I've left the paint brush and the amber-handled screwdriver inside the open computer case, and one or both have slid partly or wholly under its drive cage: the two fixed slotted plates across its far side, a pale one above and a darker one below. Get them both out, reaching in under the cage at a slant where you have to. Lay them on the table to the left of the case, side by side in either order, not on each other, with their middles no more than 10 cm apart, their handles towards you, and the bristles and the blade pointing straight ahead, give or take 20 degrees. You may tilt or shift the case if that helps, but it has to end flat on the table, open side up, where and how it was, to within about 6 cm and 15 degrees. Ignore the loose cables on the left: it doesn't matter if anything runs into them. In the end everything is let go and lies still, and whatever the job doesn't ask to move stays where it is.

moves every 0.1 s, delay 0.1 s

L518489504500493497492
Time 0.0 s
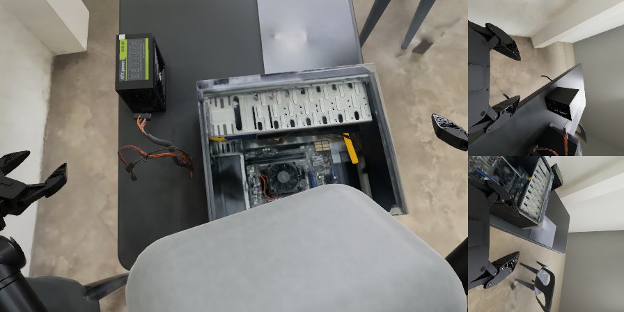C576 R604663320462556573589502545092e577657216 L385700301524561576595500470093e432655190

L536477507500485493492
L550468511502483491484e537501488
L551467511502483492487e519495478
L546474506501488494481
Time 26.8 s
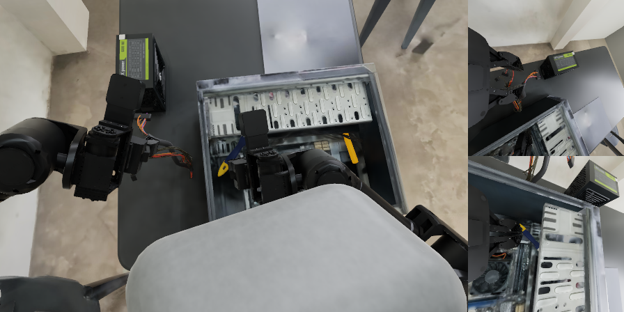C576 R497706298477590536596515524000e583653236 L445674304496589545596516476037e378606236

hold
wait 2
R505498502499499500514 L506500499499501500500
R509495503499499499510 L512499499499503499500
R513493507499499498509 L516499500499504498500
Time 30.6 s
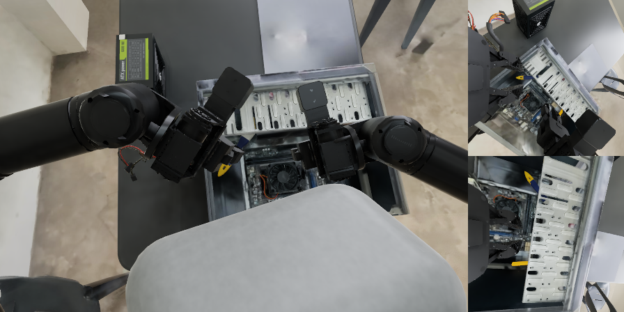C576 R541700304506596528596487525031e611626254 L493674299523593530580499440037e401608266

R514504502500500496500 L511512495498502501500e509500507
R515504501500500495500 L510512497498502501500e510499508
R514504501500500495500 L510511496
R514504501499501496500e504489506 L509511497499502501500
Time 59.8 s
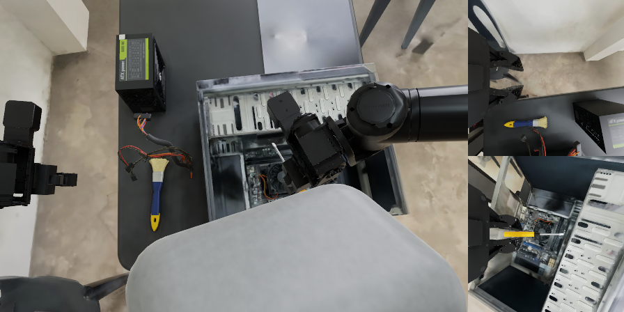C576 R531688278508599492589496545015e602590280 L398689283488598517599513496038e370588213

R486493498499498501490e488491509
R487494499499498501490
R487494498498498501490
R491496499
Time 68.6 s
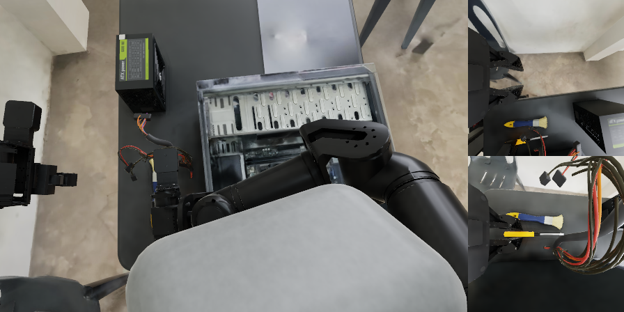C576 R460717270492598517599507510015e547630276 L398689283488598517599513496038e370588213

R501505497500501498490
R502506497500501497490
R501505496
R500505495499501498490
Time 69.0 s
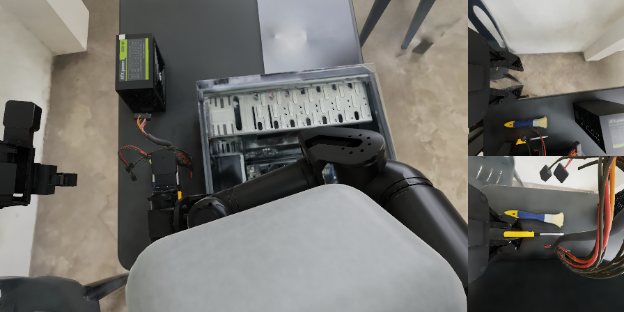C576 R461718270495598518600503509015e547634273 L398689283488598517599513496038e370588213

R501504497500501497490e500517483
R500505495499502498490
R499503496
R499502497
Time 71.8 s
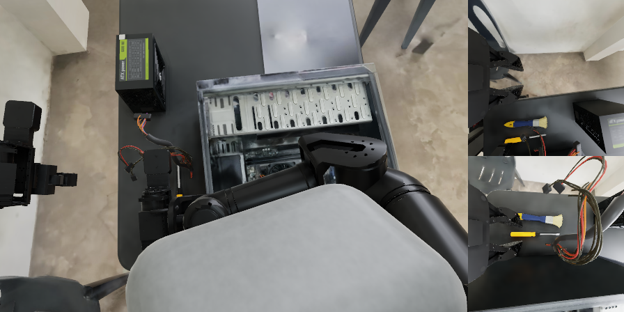C576 R461709269498598517600500509040e546634273 L398689283488598517599513496038e370588213

R500485501e498486512
R500485501
R500484501
R500484501
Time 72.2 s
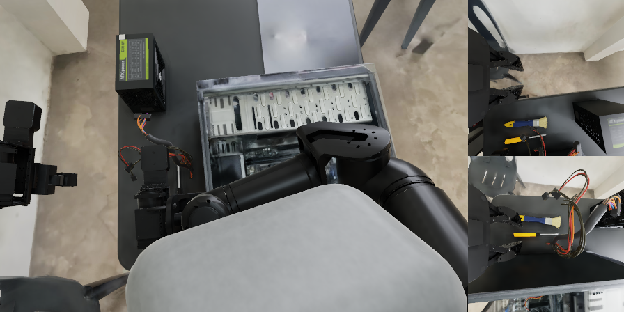C576 R461703269498599517600501508040e546630276 L398689283488598517599513496038e370588213

R500490501
R500496500
hold
hold
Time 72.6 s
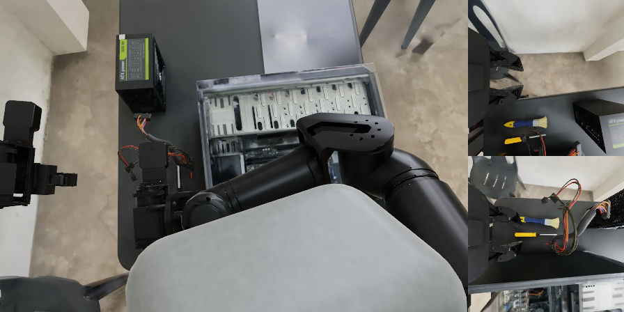C576 R461700269497599517600501508040e546627278 L398689283488598517599513496038e370588213

hold
hold
hold
hold
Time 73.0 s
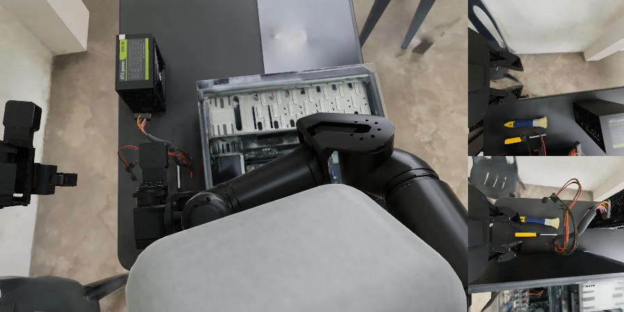C576 R461700269498599517600501508040e546627278 L398689283488598517599513496038e370588213

hold
hold
hold
hold
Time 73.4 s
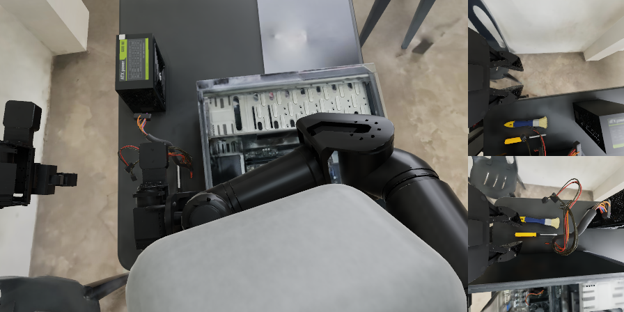C576 R461700269498599517600501508040e546627278 L398689283488598517599513496038e370588213

hold
hold
hold
hold
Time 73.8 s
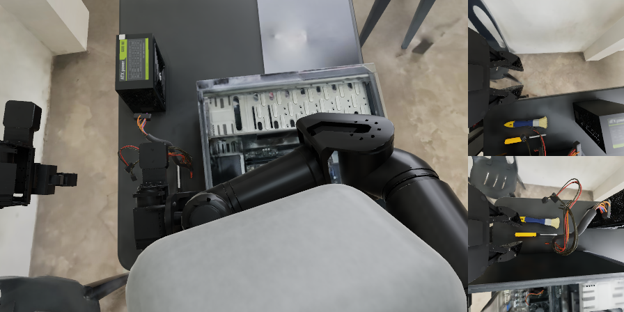C576 R461700269498599517600501508040e546627278 L398689283488598517599513496038e370588213

done
